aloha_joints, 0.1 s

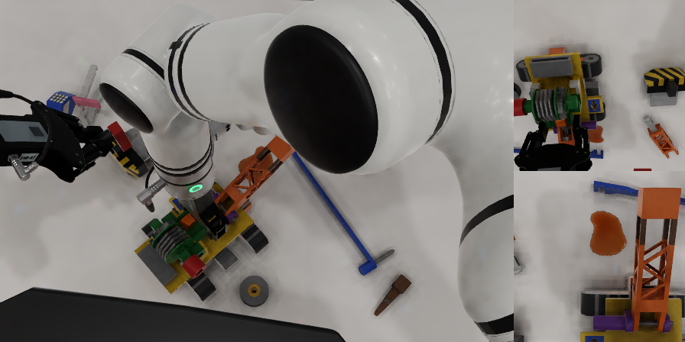R joints 118 109 -23 52 -23 46 100, 306 27 96, 0 0 -100, -76 -65 0, 41. L joints -65 -43 -6 -114 94 -8 170, 355 127 225, 34 -50 -80, 82 57 0, 13. Camera 97 -34 756, 38 -2 -93, -4 -100 0
[-1.141, -0.752, -0.113, -1.984, 1.640, -0.147, 2.976, 0.21, 2.059, 1.901, -0.396, 0.909, -0.396, 0.797, 1.752, 0.65]

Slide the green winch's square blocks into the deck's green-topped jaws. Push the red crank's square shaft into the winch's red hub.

[-1.141, -0.752, -0.113, -1.984, 1.640, -0.147, 2.976, 0.00, 2.038, 1.926, -0.403, 0.889, -0.402, 0.784, 1.747, 0.47]
